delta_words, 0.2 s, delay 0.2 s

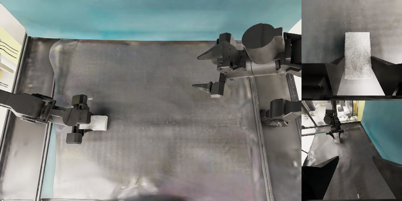R 129 503 242, -76 63 18, 23 0 97, 86. L -263 770 146, 47 88 0, -3 1 -100, 51. Camera 791, -2 96 30, 100 2 0

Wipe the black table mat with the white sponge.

R tipaway 0 L left 1 near 27 tipaway 0 close 7
